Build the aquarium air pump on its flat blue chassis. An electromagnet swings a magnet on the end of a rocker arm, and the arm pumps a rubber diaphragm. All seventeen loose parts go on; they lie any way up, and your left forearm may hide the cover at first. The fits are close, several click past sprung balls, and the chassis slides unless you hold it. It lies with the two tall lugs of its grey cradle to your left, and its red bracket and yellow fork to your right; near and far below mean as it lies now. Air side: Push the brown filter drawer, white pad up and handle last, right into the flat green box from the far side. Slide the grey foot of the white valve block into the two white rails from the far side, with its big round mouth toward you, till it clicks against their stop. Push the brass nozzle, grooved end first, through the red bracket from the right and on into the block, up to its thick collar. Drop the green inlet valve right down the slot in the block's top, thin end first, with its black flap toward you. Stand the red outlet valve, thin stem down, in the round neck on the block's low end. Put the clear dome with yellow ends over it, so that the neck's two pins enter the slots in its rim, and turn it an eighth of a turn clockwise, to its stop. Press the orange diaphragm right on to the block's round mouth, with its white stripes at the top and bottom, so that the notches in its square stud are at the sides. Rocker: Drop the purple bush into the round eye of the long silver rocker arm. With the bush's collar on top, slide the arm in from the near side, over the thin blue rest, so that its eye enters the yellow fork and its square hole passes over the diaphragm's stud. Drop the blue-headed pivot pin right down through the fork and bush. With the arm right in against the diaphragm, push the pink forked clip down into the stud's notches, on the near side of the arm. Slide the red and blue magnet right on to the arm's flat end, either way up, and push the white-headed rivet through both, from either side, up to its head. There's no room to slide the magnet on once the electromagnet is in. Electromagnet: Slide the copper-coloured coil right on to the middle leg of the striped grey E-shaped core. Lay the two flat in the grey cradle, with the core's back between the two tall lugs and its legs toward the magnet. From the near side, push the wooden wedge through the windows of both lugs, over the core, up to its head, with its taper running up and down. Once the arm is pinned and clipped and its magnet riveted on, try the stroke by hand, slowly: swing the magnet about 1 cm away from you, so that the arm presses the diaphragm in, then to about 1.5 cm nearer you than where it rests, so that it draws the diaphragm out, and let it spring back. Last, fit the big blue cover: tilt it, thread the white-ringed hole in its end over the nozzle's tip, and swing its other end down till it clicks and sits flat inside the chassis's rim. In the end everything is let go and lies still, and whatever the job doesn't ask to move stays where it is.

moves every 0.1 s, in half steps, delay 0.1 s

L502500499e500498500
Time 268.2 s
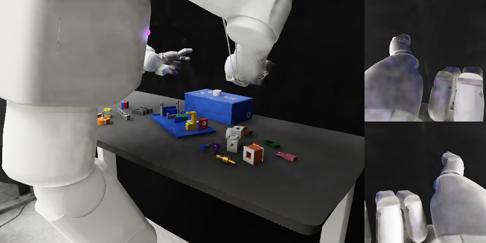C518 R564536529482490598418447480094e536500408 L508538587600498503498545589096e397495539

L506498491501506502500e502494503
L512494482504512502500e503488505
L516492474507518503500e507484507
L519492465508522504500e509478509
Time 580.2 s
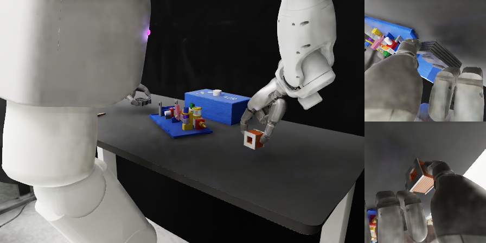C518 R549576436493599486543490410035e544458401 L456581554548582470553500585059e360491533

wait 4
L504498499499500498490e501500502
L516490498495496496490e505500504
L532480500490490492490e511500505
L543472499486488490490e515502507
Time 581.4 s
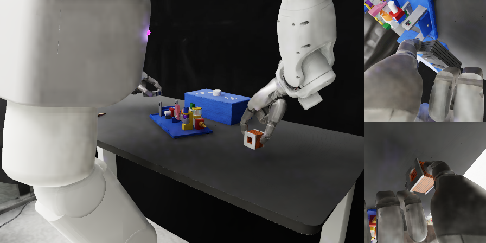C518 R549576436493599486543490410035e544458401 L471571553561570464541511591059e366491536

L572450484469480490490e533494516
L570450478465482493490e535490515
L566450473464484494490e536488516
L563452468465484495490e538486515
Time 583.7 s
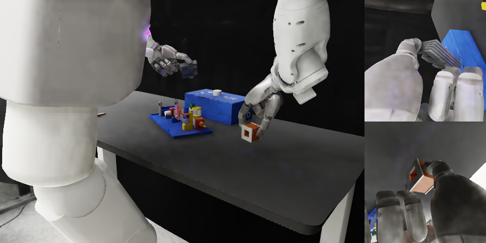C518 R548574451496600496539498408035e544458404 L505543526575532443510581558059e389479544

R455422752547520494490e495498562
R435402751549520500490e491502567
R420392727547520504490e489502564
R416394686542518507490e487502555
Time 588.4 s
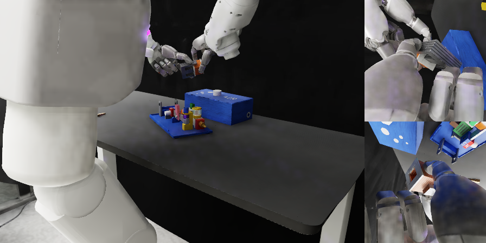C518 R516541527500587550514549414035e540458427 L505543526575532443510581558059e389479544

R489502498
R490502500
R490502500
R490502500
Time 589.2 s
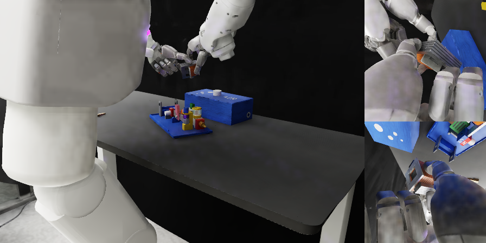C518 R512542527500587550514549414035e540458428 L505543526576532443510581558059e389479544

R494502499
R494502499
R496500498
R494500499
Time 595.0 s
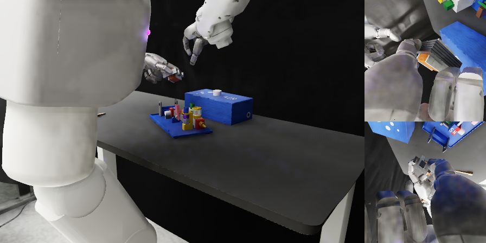C518 R508532520500587550514549414046e541451420 L491551535560546435554536576059e385474545

L500548490545544498490e540510501
L495548486543544499490e539510500
L492546489540542498490e536508499
L490544492534538500490e532508497
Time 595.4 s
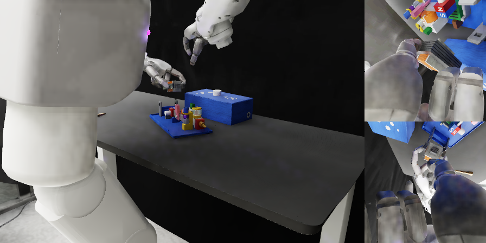C518 R508532520500587550514549414046e541451420 L490563533537570439581508558059e394477545

L488538494528534502490e528508498
L489532495523530501490e523506498
L492524499517522500490e518506497
L494514499510512500490e509502499
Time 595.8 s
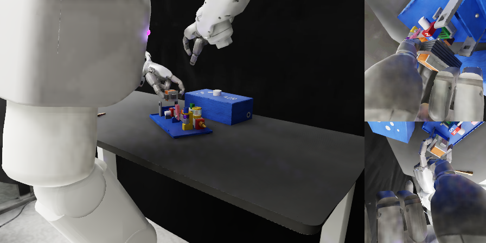C518 R508532520500587550514549414046e541451420 L487569532524580445591500541059e398478544

L498506501e504500499
hold
hold
hold
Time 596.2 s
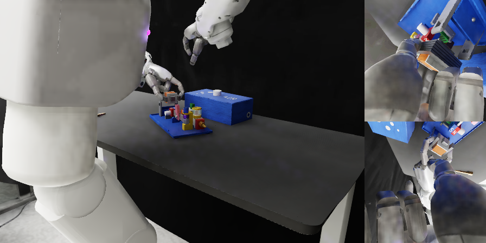C518 R508532520500587550514549414046e541452420 L487571532522582447593499538059e399478544

hold
R498504501500502503500e501506502
R491512504496506512500e504520502
R483522507491512526500e507538503
R477534506489518537500e507556500
R473540507486524546500e508568497
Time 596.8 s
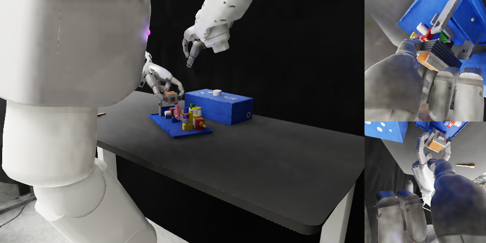C518 R506535522490588546501547411046e542458420 L487571532522582447593499538059e400478544

R472546505482526554500e504578492
R474548501480528558500e502584486
R479550495479532561500e498584480
R485548493480532563500e493582473
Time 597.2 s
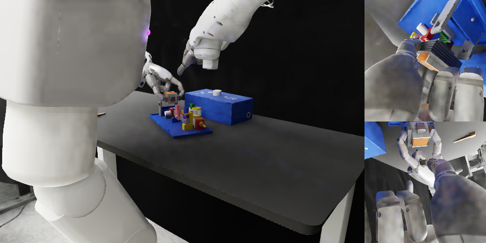C518 R500545523462584539465527410046e543474417 L487571532522582447593499538059e400478544

R490546490482532561500e489576471
R498544487483530556500e487568468
R504540485484526550500e485558469
R507534485487524541500e487546470
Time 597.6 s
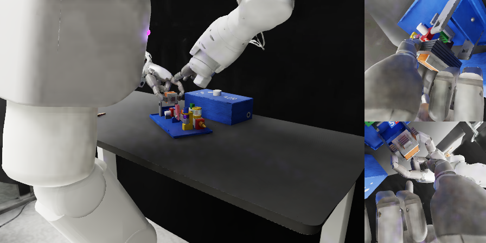C518 R499554521437566541440493420046e540489411 L487571532522582447593499538059e400478544

R506524488492518530500e488532476
R504516492495510518500e492518486
R502506496497504507500e497506495
hold
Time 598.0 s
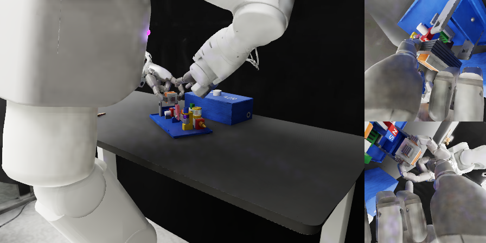C518 R500558519430555545435476428046e538496407 L487571532522582447593499538059e400478544

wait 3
L500502500
L500506500
L500508500500498503490
L500506500
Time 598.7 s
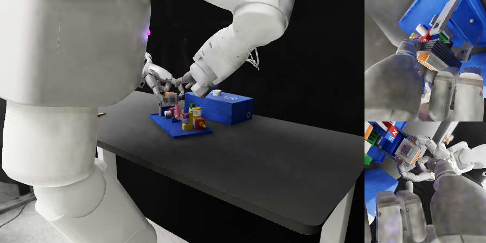C518 R500558519430555545435476428046e538496407 L487572532522582447593499538059e400479544

L498506501
L498506501
L500506500
L500506500
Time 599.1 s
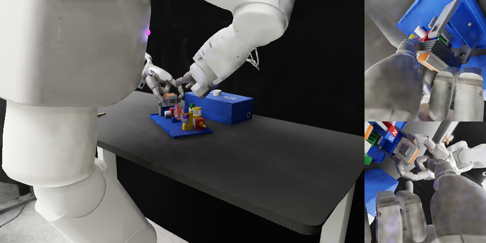C518 R500558519430555545435476428046e538496407 L487573532522582447592500538059e400479544

L500504500
L500506500
L502506499e493514497
L502506499e492514499
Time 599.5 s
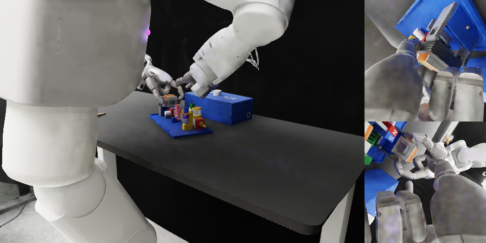C518 R500558519430555545435476428046e538496407 L487574532522582447592500538059e400480543

L498506501
hold
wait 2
L498506501
L498512501
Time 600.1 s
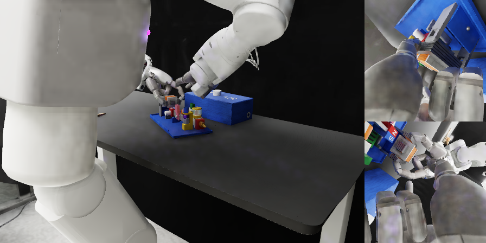C518 R500558519430555545435476428046e538496407 L487575532522582447592500538059e400482543

L499510498
L500508497
L502510499
L502508499
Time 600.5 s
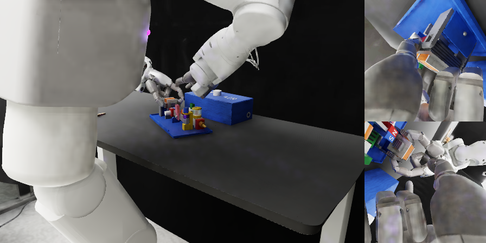C518 R500558519430555545435476428046e538496407 L487577532522582447592500539058e400483543

L502506499
L500506500
L500506500
L502506499
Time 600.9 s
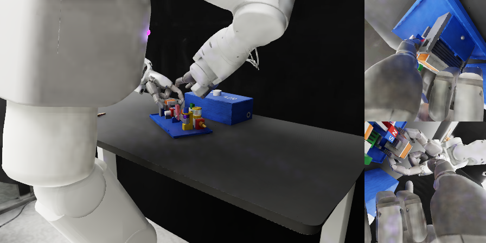C518 R500558519430555545435476428046e538496407 L487579532522582447592500539058e401485542

L500506497
L500506500e493512497
L500506500e493512497
L499508498
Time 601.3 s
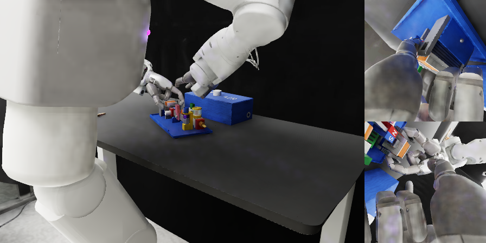C518 R500558519430555545435476428046e538496407 L487580532522582447592500538058e401486542

L500506500
L500506500
L500506500
L500504500
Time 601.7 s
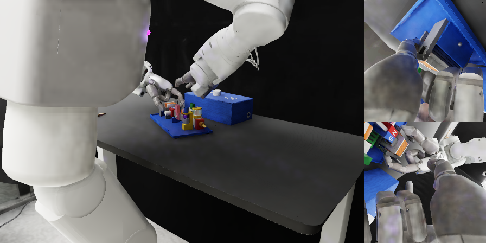C518 R500558519430555545435476428046e538496407 L487581532522582447592500538058e401487541

hold
hold
hold
L500500500500500500514
L500500500502500499513
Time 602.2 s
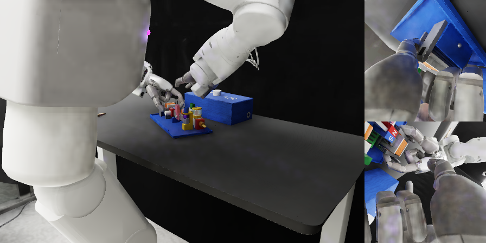C518 R500558519430555545435476428046e538496407 L487582532522582447592500538059e401488541

L500500500502500499510
hold
hold
hold
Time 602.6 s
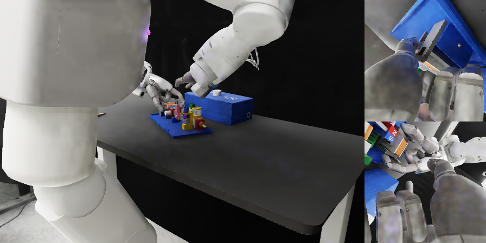C518 R500558519430555545435476428046e538496407 L487582532522582447592499538066e401487541

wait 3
L498494501
L498486504
L497480507
L497476510
L497474510
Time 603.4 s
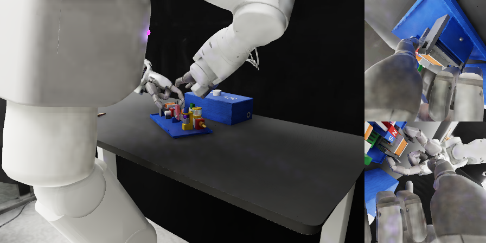C518 R500558519430555545435476428046e538496407 L486578533522582447592499538066e400485542

L497478507
L497478507
L496474508
L497478510
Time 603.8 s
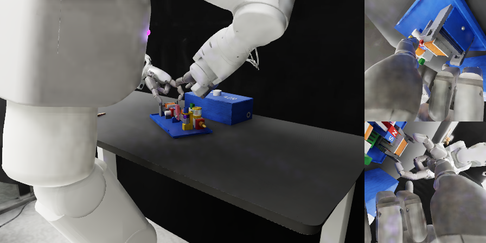C518 R500558519430555545435476428046e538496407 L486573534522582447592499538066e397482543

L499490506
hold
hold
hold
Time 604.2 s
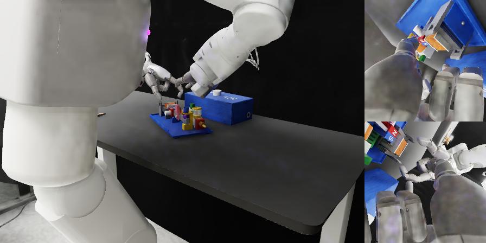C518 R500558519430555545435476428046e538496407 L486571535522582448592499539066e395480544

L490494500503504500500e492492503
L468476503511512502500e470474506
L447458508521520502500e447456508
L439452511526522499500e437450505
L446454506525520497500e441456500
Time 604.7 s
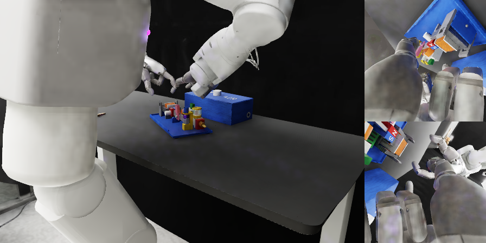C518 R500558519430555545435476428046e538496407 L477565535515588455596497527066e389474545

L468468503518512497500e459472497
L490486502506502498500e484490499
L498498501
hold
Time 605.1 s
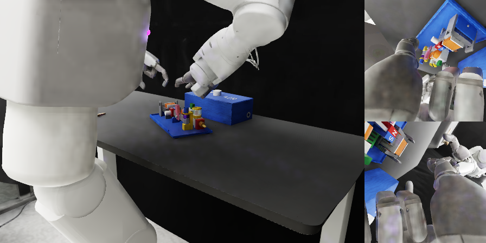C518 R500558519430555545435476428046e538496407 L471560536514592463598493519066e381468545

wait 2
L491508504503504500500e500498500
L464526511513512501500e500494500
L430546515522524499500e496486501
L401556519526534499500e494484499
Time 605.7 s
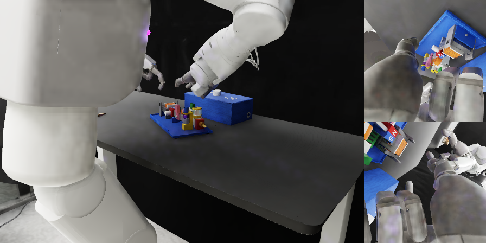C518 R500558519430555545435476428046e538496407 L465564538511594469599492511066e381467545

L372556516526544502500e492480499
L353550510521548505500e492478499
L346538503515548507500e490478497
L354524497507546507500e490482497
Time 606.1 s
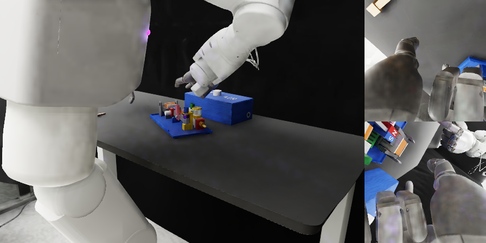C518 R500558519430555545435476428046e538496407 L435576540501599483597495476066e380463544

L383512497502536506500e493486497
L429504496501522504500e496492498
L476500497500508503500e499496498
hold
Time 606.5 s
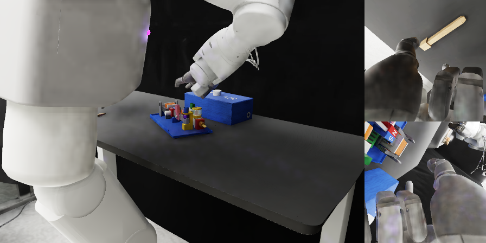C518 R500558519430555545435476428046e538496407 L414579539493599486589500455066e378461544

hold
hold
hold
L497512500500500500460
L497524500500500500460
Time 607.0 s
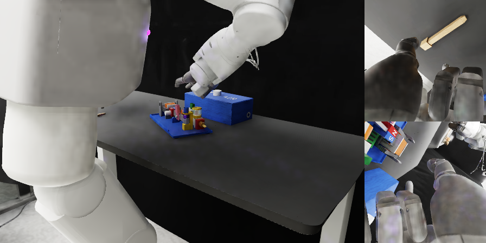C518 R500558519430555545435476428046e538496407 L414579539493599486589500455053e378461544

L499518498500500500487
L499516496
L500524497
L498524497
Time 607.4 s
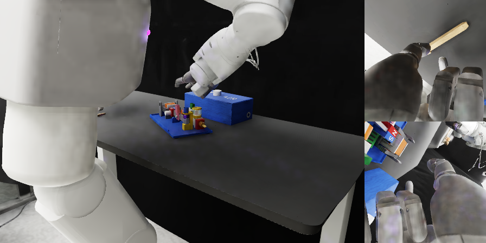C518 R500558519430555545435476428046e538496407 L413584539493599486589500455025e380464545

L498522497
L500524497
L499518496499500498493
L500510497499500498493
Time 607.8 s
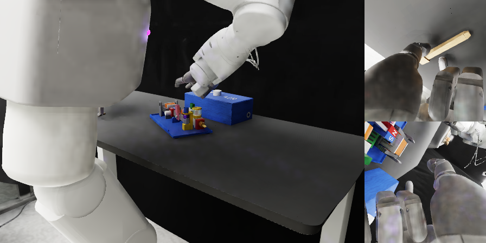C518 R500558519430555545435476428046e538496407 L413589539493599486589500455024e382469545

L500506500
L500504500
L502504499
L502504499
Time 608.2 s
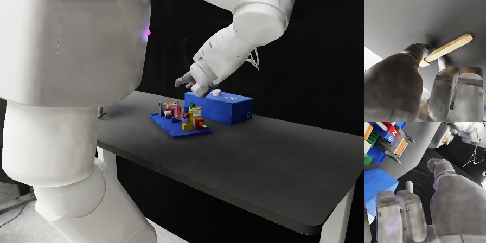C518 R500558519430555545435476428046e538496407 L413590538493599486589500455019e383470545

hold
L500504500
L500504500501500502482
L502504499501500502482
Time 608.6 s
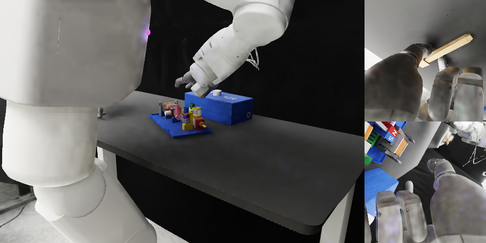C518 R500558519430555545435476428046e538496407 L413590538494599486589499455013e383470545

L501502502
Le489504498
L500500500
L500500500
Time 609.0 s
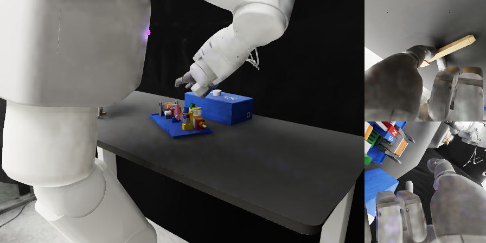C518 R500558519430555545435476428046e538496407 L413590538493599486589500454007e382470545

hold
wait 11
L500488500
L502476499
L501472502
